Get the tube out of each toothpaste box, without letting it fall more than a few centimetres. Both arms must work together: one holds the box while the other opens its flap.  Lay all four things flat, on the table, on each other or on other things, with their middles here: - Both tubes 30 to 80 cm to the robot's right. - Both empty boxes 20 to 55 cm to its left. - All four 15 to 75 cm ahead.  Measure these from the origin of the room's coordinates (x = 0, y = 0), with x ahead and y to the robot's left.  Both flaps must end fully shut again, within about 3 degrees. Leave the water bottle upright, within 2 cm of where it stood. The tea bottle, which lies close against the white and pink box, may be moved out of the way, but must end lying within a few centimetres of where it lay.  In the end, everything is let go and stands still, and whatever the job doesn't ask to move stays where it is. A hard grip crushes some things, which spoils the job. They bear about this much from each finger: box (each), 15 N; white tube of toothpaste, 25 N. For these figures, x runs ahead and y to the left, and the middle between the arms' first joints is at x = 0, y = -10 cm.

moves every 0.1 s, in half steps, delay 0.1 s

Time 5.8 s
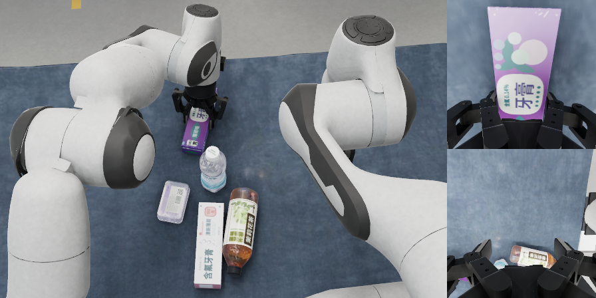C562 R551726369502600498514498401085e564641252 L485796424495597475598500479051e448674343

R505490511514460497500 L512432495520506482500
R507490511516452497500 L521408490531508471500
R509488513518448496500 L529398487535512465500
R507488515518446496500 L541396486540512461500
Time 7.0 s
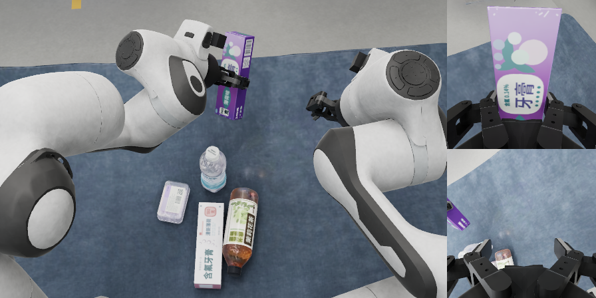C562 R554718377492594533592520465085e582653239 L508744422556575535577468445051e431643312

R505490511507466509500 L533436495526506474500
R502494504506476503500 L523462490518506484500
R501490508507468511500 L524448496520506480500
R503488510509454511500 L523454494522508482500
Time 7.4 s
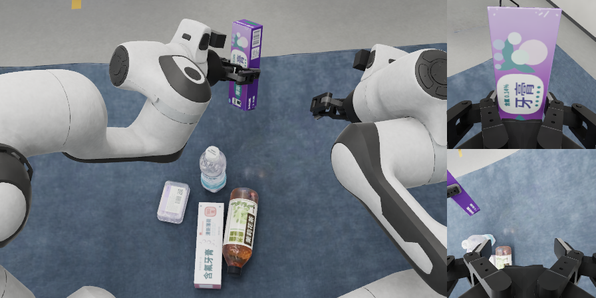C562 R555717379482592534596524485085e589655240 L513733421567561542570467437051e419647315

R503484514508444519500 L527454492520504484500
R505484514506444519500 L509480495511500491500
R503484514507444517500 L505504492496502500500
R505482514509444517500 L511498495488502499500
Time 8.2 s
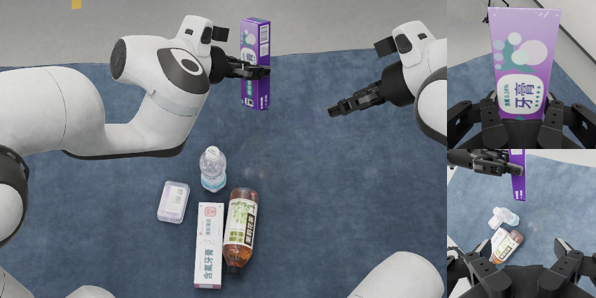C562 R556711383441579515570541559085e615664256 L520730419574559533565452441051e421645314

R465536511503476506500 L520536496442502501500
R453554510502486504500 L520532496442502501500
R443572509 L527522494442502501500
R439578509 L527524494444500501500
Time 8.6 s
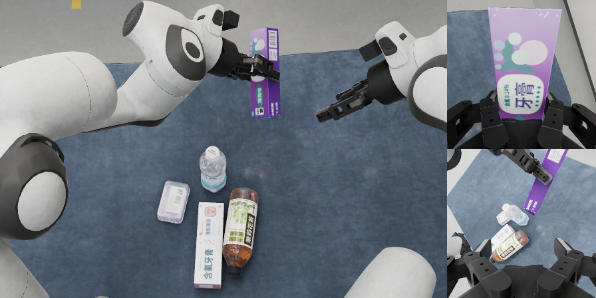C562 R548719385435576506557543570085e621665266 L525736416574567505564431466051e429647318

R443572509 L522520496452500502500
R447564509 L518518496458502500500
R465544509 L512508497472502499500
R477532506 L508502501484500499500
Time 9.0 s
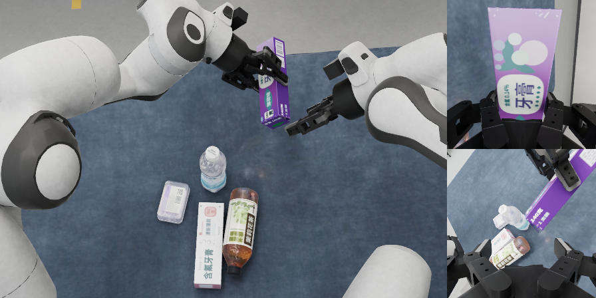C562 R536733386435576506557543570085e621662273 L529741415574565483564424491051e430654328

R494514503
R500506502 L502496496
hold
hold
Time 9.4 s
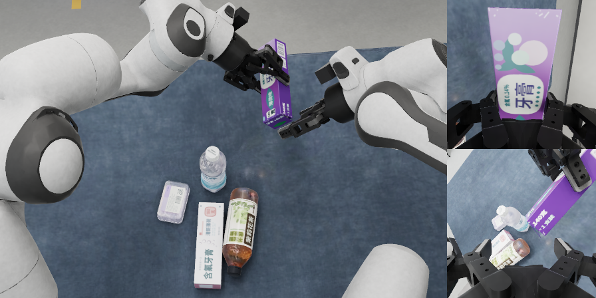C562 R534735387435576506557543570085e621661276 L530741415574564480564423495051e430656330

hold
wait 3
R492510499
R484518499
R474528498502498498500
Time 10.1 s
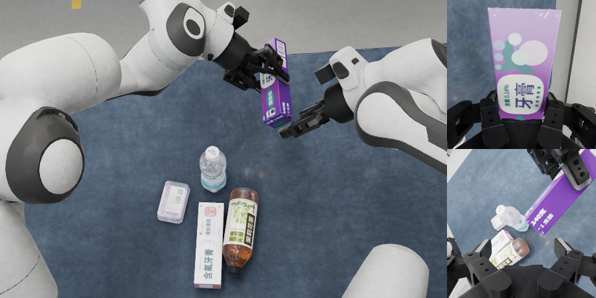C562 R534736387436576506557543570085e621661277 L530741415574564480564423495051e430656330

R470530497
R477516492
R483502488500500500500
R489490487
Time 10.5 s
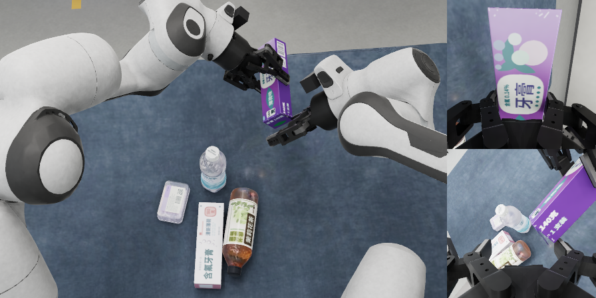C562 R529741385436577506557541571085e620660280 L530741415574564480564423495051e430656330

R487488485
R488490479504496502500
R488490473506494501500
R489490467508490501500
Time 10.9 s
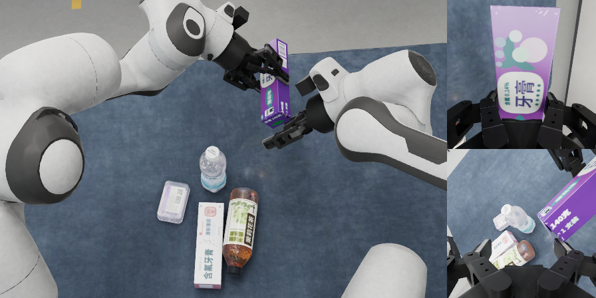C562 R526739383436577506555540573085e620660278 L530741415574564480564423495051e430656330

R485486465510488499500
R476480474510488501500
R473476486510490499500
R476476502506494501500
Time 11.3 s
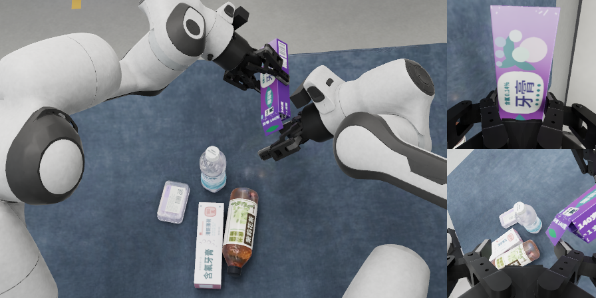C562 R523737377436577506549535580085e622663274 L530741415574564480564423495051e430656330

R479476510
R502476502
R521476488
R534472481
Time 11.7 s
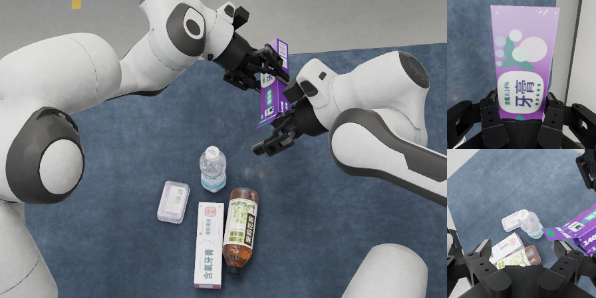C562 R521732378436577506547533582085e622664275 L530741415574564480564423495051e430656330

R534470483
R515482491
R502492498
hold
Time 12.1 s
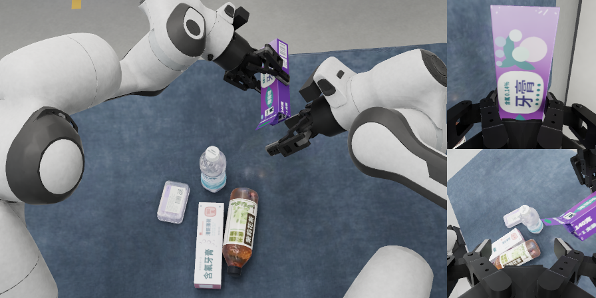C562 R526728375436576506547533582085e623667267 L530741415574564480564423495051e430656330

hold
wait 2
R514482499
R528464497
R567440496 L514508495503496510500
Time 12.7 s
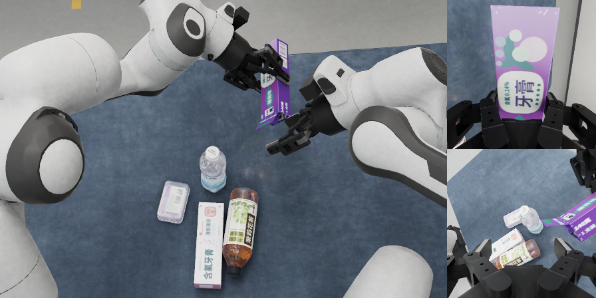C562 R527726376436576506548533581085e623668266 L530741415574564480564423495051e431656330

R591432494 L529516489504490518500
R616444503 L559532473507480535500
R624462507 L576542465510472545500
R629478514 L582554463513470551500
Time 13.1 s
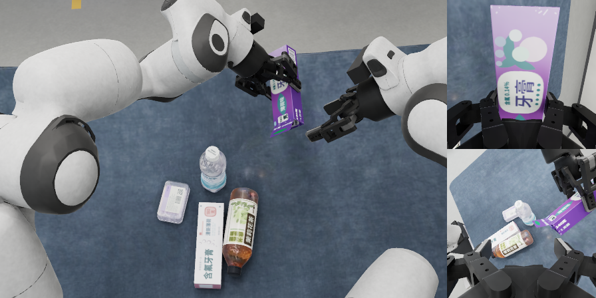C562 R547714376436576507548533581085e624673258 L538745412564576489576435499051e439653327

R631478514 L581556465511470551500
R631476514 L571562474511468553500
R629478514 L568562480513468553500
R629480516 L568568480513468553500
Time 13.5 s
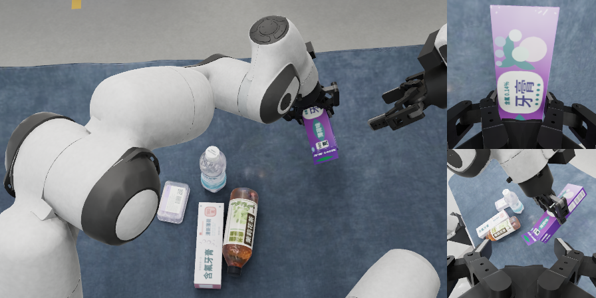C562 R574710379435576507548533581085e624675256 L554757403534594506593465514051e459653321

R627480518 L562578480513466553500
R601482513 L543582486518472546500
R574486509 L529580487523478538500
R532496503 L516562481532488527500
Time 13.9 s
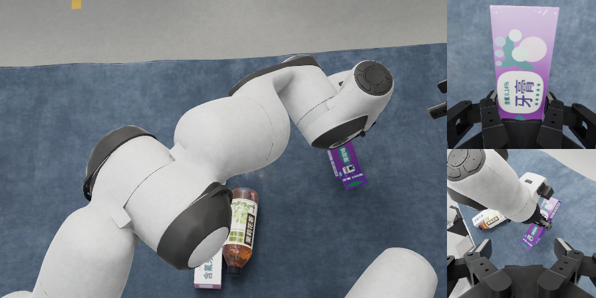C562 R597706382435576507548533581085e626676260 L566773397498598519595496532051e480663318

R512500501 L514544477538496520500
L508508479543500514500
L499488488543498516500
L498478498535498511500
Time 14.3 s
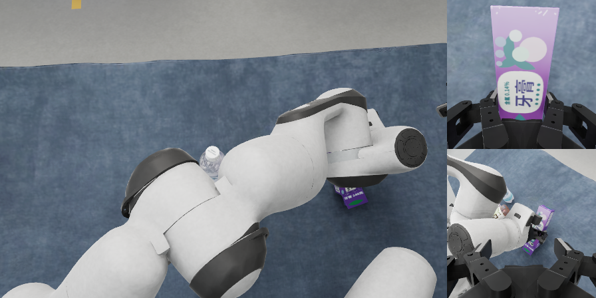C562 R600705383435576506547534581085e627676262 L569781392484589543594501534051e491668311

L498484498527500510500
L493490507514500505500
L491488515506500503500
L489474531e501494490
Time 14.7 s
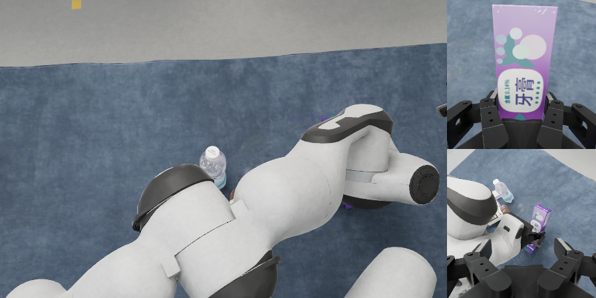C562 R600705383435576506547534581085e627676262 L569778392479580556594501535051e495667304

L484464541e497492490
L484458543
L484458541
L482466549
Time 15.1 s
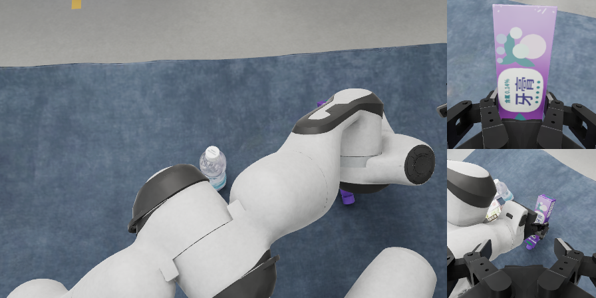C562 R600705382436576506547534581085e627676262 L566772400479580557594501534051e494666304

L479474552
L479498554
L481512558
L483530557
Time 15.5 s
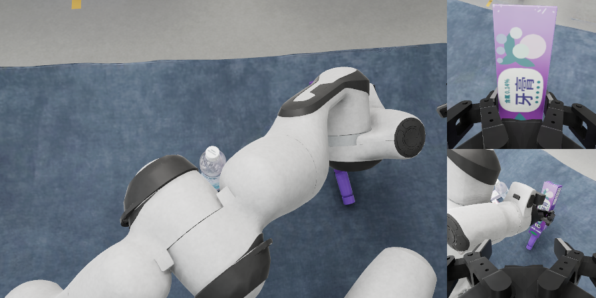C562 R600705382436576506547534581085e627676261 L561768410478580556594501535051e492667308

L485534553
L486534549
L486530549
L483520551500500498500
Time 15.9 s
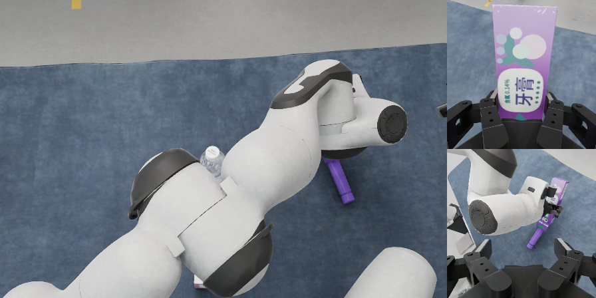C562 R600705382436576506547534581085e627676261 L558776421478580556594501535051e493673314

L483510551498502496500
L487482537491512485500
L488460521484520474500
R482502500 L478432498477528464500
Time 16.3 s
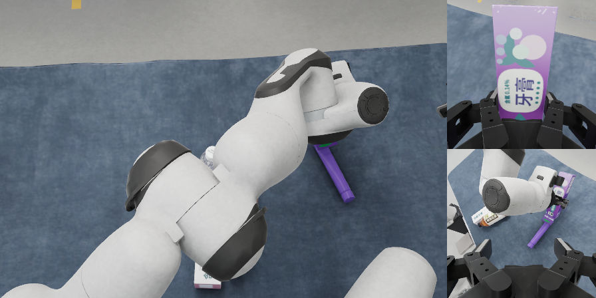C562 R600705382436576506547534581085e627676261 L555776429487583554595495530051e488674320

R464504501502502500500 L471426483476532460500
R420508501506506501500 L468430475474534455500
R388512498508508501500 L460438472472534457500
R366516496508508501500 L458446472474534459500
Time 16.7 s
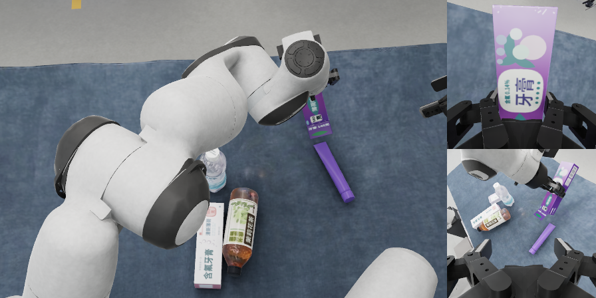C562 R589706383436576509549532581085e626676259 L550761427522590539595471512051e468660324

R420510501504506500500 L474466478482522472500
R423508503506506503500 L474468476482522472500
R460500502504504502500 L490480479488516483500e458492502
R412510498504506502500 L466460479485522470500e425490503
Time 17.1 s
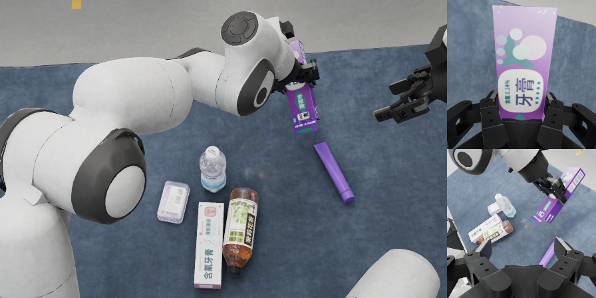C562 R571709382436576514552528581085e625677255 L544753423546586521588453502051e448655327

R394512500506508503500 L450460471479526466500
R361514501508510503500 L447450461474534455500
R357518499508510501500 L434458472476532460500
R375518505508508501500 L468474475483522470500
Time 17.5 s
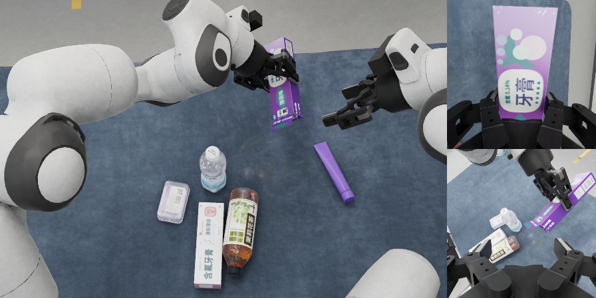C562 R547711382436574521555526579085e624675256 L533744418568574498573432495051e431655328

R381524509506508501500 L488484481492512481500
R398542517504506502500 L501494490499504494500
R415556524 L503498494
R449550526 L498504500
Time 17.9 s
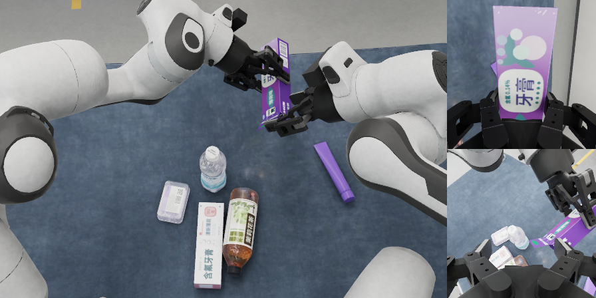C562 R524718383437573526559523578085e622668264 L530740415576564488564424494051e423657330

R466534521 L498504498
R487514511 L498504498
R497506506 L498504498
hold
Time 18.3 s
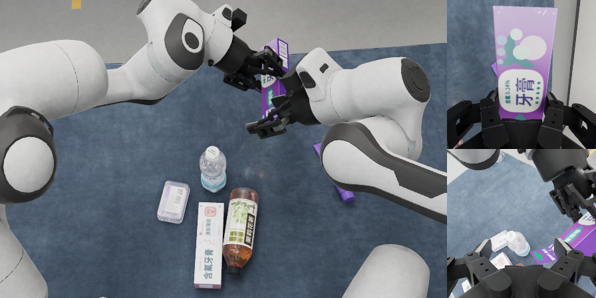C562 R518725386437573526559523578085e621662273 L530741415575564488564424494051e423657330

hold
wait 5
R490512499
R478524500
R471536491500502500500
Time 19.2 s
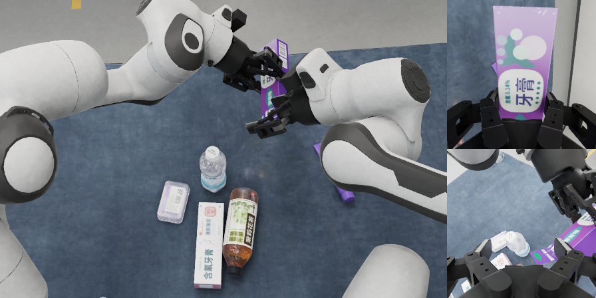C562 R517726386437573526559523578085e620661274 L530741415575565488564424494051e423657330

R471536485
R491528467
R510520455
R532522461
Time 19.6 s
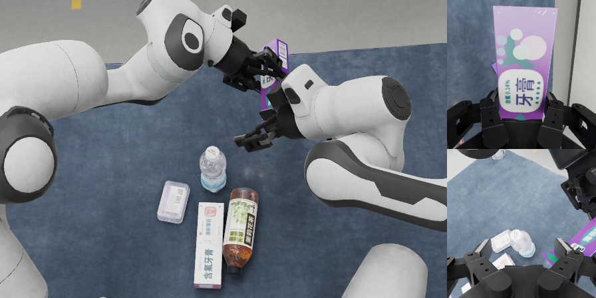C562 R513732382437573526559523577085e619659276 L530741415575565488564424494051e423657330

R539530469
R540534498
R535532513
R528520525
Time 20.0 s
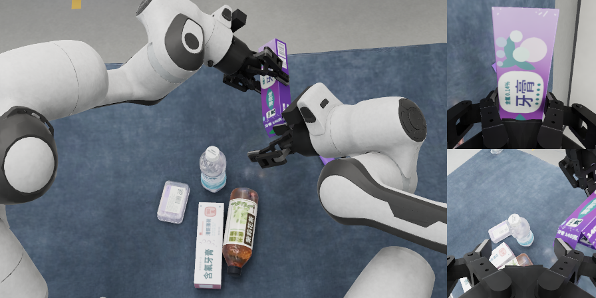C562 R520738378437573527560523577085e620663268 L530741415575565488565424494051e423657330

R516514524
R504506522
R502504520e508502525
R501502512e509506517
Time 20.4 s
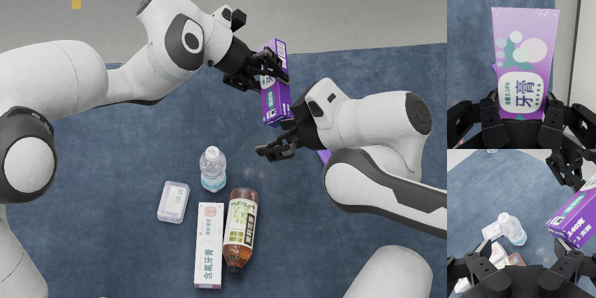C562 R523740382437573527559523577085e621663271 L530741415575565488565424494051e423657330

R501500506
R506496497 L505500494
R509492491 L505500494
R520478482492494499500 L502500496
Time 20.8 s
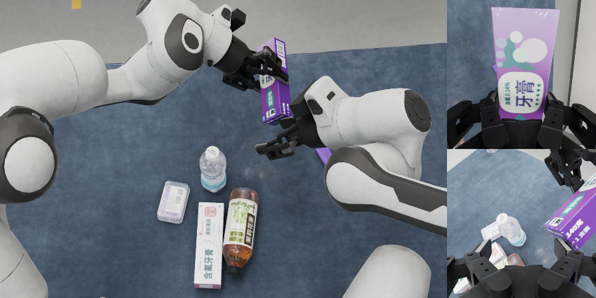C562 R524740383437573527559523577085e622664272 L530741415575565488565424494051e423657330

R530464477484486499500
R536458481476480498500 L495502506
R531462489476480498500
R512482495486488499500e512510523
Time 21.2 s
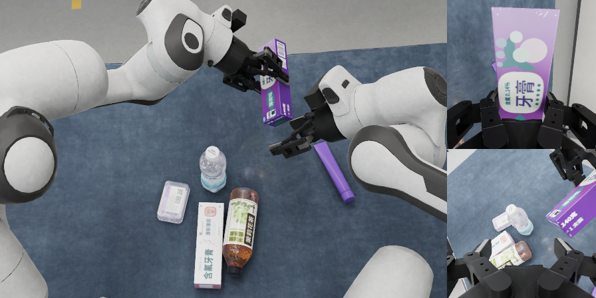C562 R530734379436576512552532579085e626670268 L530741415575565487565424494051e423657330

R500492500e509508513
R498502498
hold
hold
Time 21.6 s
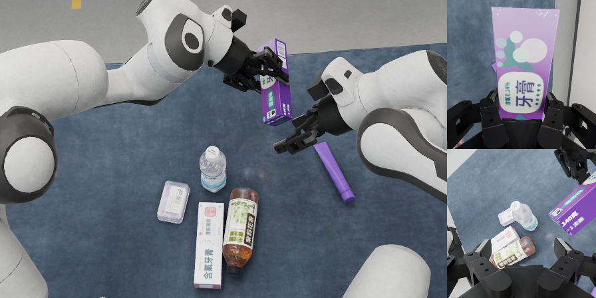C562 R530732378436576507550535580085e627672270 L530741415575565488564424494051e423657330

hold
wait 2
R514488501498502500500 L494498497
R528476505496504500500 L490498495498500502500
R561448514494506501500 L460494480497500508500
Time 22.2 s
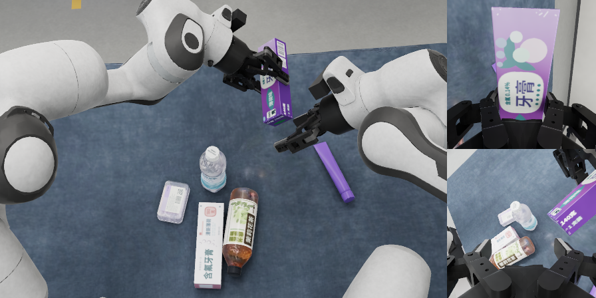C562 R532731379436576507551535579085e627672269 L530741415575565488564424494051e422657329

R581430515492508501500 L433488468499500512500
R595420519490510501500 L396484452498500518500
R593422516490510501500 L383482443498500518500
R567440514492506501500 L377488441496500520500
